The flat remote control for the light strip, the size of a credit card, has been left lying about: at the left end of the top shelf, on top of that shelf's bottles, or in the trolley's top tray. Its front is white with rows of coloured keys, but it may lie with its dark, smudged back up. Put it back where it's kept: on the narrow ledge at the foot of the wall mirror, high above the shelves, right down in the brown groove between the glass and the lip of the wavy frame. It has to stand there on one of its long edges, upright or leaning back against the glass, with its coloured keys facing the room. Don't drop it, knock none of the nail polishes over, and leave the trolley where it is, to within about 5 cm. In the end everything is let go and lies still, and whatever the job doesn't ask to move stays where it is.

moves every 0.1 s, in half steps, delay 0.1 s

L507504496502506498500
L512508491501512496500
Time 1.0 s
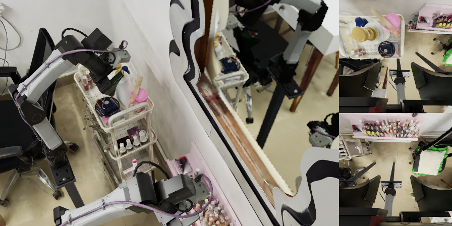C554 R507764349538590520543502410087 L447765475544587522545500411087

L523514484503522493500
L532512478506532488500
L543508472509540484500
L548506468510544479500
L558512468509548477500
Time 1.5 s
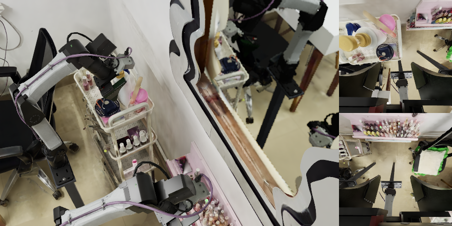C554 R507764349538590520543502410087 L450770473546587517534500406087

L566518466509552475500
L579522468508554473494
L587524466508556473494
L597528466508556472495
L605534466507556470500
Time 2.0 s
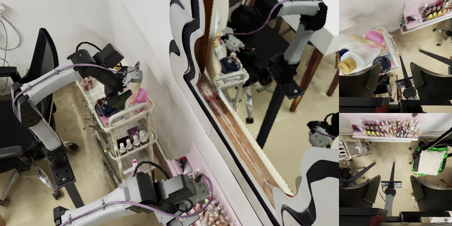C554 R507764349538590520543502410087 L461778468557582505507501400081

L615552463504556472500
L625564463500556473500
L626572461500556475500
L622572458500556473500
L614572451500558471500
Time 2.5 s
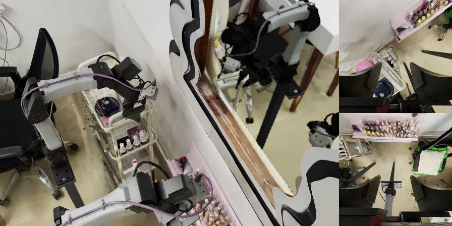C554 R507764349538590520543502410087 L479792463563576487477502403081

L607574449500558471500
L599578447500558473494
L592582446500558473494
L586588445498558474495
L580594445498558474500
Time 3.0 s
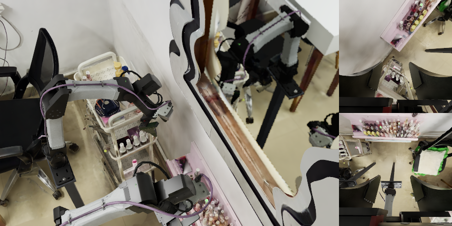C554 R507764349538590520543502410087 L497810456563570467449505414075

L574602446496556474500
L568606448496552474500
L563600461497540478500
L560590474497528480500
L556572483498518482500
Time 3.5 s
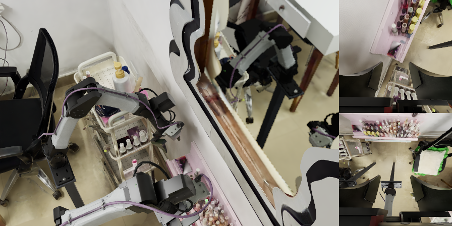C554 R507764349538590520543502410087 L508834450556566451429508430074

L555560489498514482500
L551544490496512484500
L547538489496512484500
L536528486495510487500
L529522485495510489500
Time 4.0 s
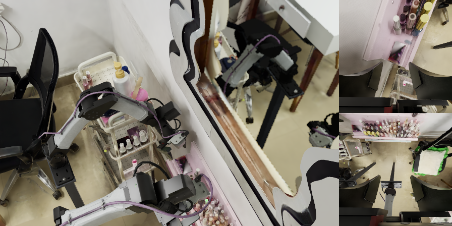C554 R507764349538590520543502410087 L514848451557565449427511432074

L523510483496510491500
L521502483496510493500
L516496482494508493500
L514496482494508493500
L510500481495508495500
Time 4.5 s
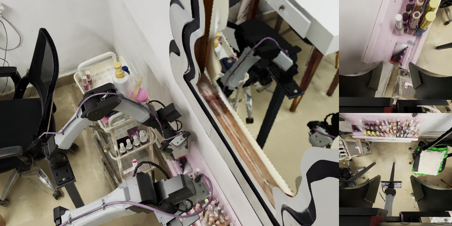C554 R507764349538590520543502410087 L516850451558564449427513433074

L508502482495508495500
L509502484495508497500
L506500488497506497500
L503498495
hold
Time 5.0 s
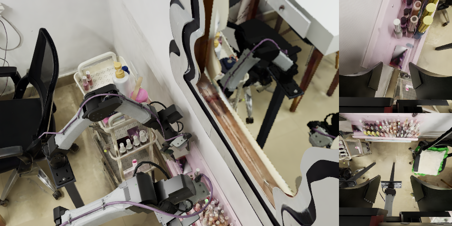C554 R507764349538590520543502410087 L517851449557562446425513435074

hold
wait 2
L503516503500500502500
L505532505501502504500
L506532507
L505534505501504504500
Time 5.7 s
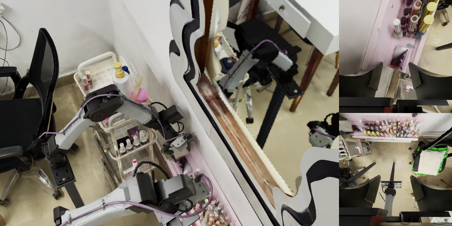C554 R507764349538590520543502410087 L518853449557561445424513436074

L503528505
L506526507502504502500
L499524506
L497524505
L495522505
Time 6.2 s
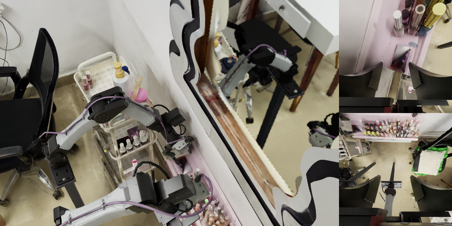C554 R507764349538590520543502410087 L520858449556562445423514438074

L497518505
L499518504
L501518506
L501514506
L501510506
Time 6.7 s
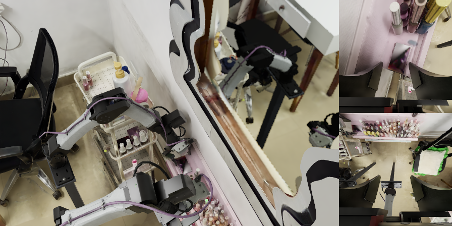C554 R507764349538590520543502410087 L519861449554563444422513439074

L501506506
L501504506
L501504506
L499504506
L499502504
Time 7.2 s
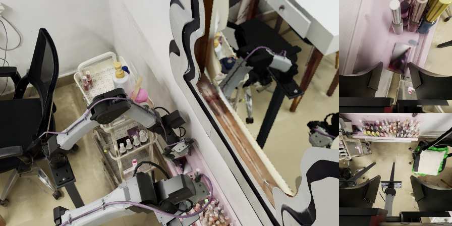C554 R507764349538590520543502410087 L519862449555563444422513439074

hold
hold
L498502498499500504492
L496504499497500507492
L496504499497500507467
L489506496497500507471
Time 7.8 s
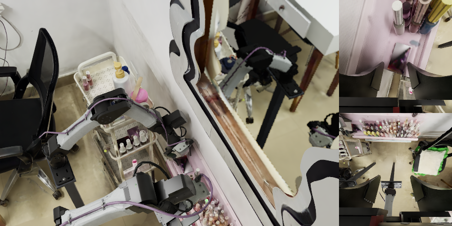C554 R507764349538590520543502410087 L520861449555562444422514439061

L485508495497500507482
L485510495498500509484
L485510495498500509484
L487508497497500507484
L487506497497500507490
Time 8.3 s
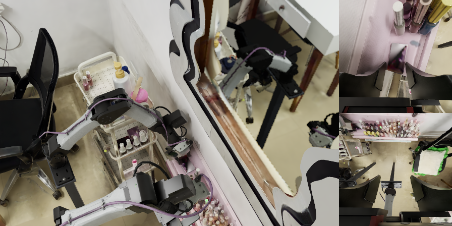C554 R507764349538590520543502410087 L520861449555562444422514439054

L489506498
L491506498
L491506498
L492506500
L494506499
L494506499
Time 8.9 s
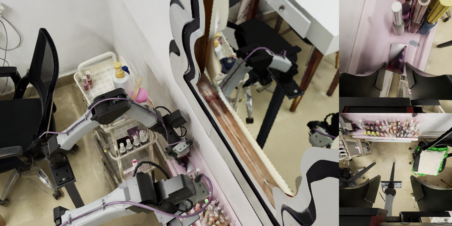C554 R507764349538590520543502410087 L520861449554563444422513439054

L494506499
L494506499
L494506499
L494506501
L494506499
L494506499
L494506499
L496506499
L494492499
L494478499
L487452497
L480426494
L483428496
L500432502505498493490
L520436508507498484490
L527440510506498482490
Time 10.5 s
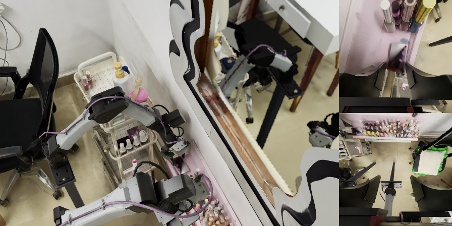C554 R507764349538590520543502410087 L514860447548565442421504439054

L527442510506498482490
L529442510506500482490
L529444510508500482490
L527454510507500484490
L523468509506500488490
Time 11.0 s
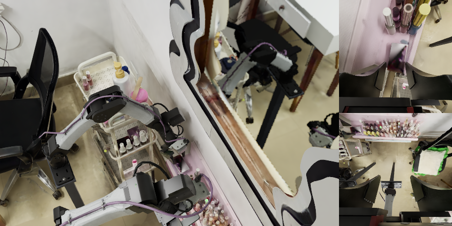C554 R507764349538590520543502410087 L514855447550565442421506439054

L516486507504500491490
L512498506503500495490
L512498506503500495490
L509500502
L507500503
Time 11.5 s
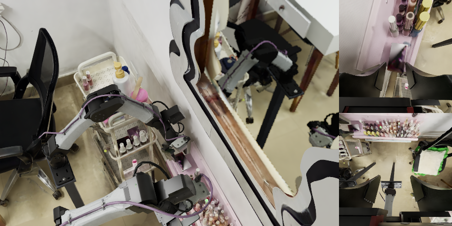C554 R507764349538590520543502410087 L516852448552564443422509438054

L506500501
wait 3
R497498505505502497500 L497486497
R494496508513504495500 L490470492
R491492514523508491500 L482446486
R484484520530512487500 L473424482496498501490
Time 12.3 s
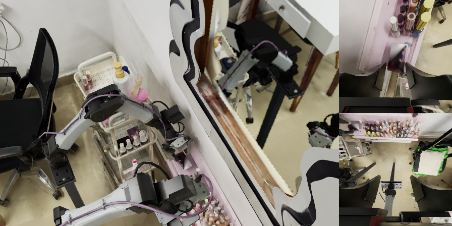C554 R507765349538590521542504409087 L517851448553563444422511438054

R481476525539514483500 L461412472489496505490
R482472531543514482500 L452414460480496511490
R485472534549516481500 L444418445465492516490
R487472540553516480500 L439418432452492521490
R487472542555516479500 L437412422442490524490
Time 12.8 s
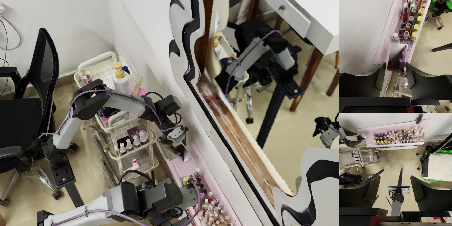C554 R502763351548581534535518408087 L514833446558559444425511434054

R489466543556516477500 L440404417437490523490
R492460545556514475500 L442400417437490523490
R494458545558514476500 L444396416437490521490
R494456545558512476500 L450394417437492519490
R491456543559510478500 L453392419437494519490
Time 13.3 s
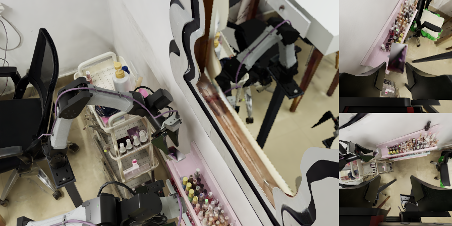C554 R497762356561562549528541413087 L506814435560545434433483428054

R491454543559506478500 L455388422439498520490
R489450542559502478500 L455386422441502522490
R489448542559500478500 L454386422442506524490
R485448542559496478500 L449388421443508527490
R483446543559492480500 L448390424446512531490
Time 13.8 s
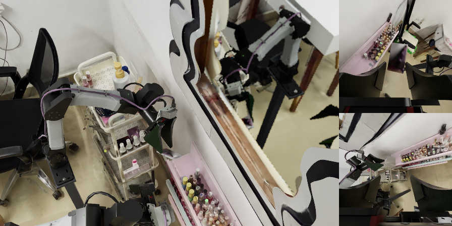C554 R494760362569539561528564428087 L500793424560528425440454435054

R481444541559490480500 L446390424446514533490
R480440539559486480495 L446388426448518534490
R476438538559484478495 L447382428450522534490
R474438539557482479495 L450384433454522531490
R470438540557480479500 L455384438457522526490
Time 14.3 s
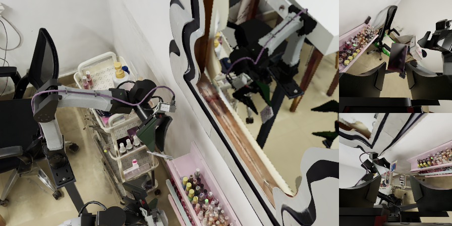C554 R490757368569512572535581453082 L493774411552514416448427456054

R470436540554480477500 L459390446462520523490
R468434540552480478500 L461398454466520520490
R477434536547484479500 L464412461471518517490
R485434532543490480500 L468422466476516512490
R502438526533498482500 L473436471481512508490
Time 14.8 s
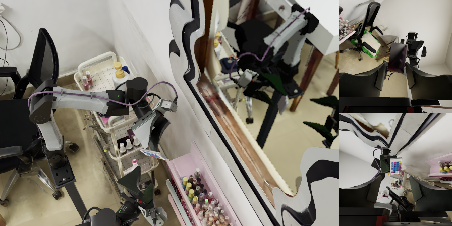C554 R486754376558487580544588482081 L488758403543502410457412478054

R516450523524502486500 L474448475487510505490
R526462515515506493500 L479464482491508504490
R525470511511508495500 L483476488494506501490
R515470503511508493500 L488484491
R506466499510506491500 L488488492
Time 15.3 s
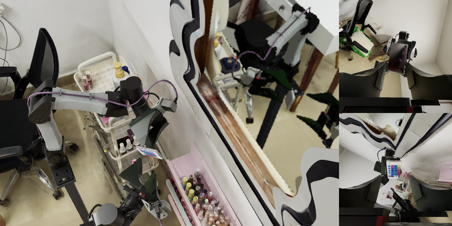C554 R488751381556479580546588491081 L486751400540497409460409486054

R501466496508506490500 L488490492
R501470496508504492500 L488492492
R499472496506504492500 L490494494
R499472496506504492500 L493496495
R499474496507502494500
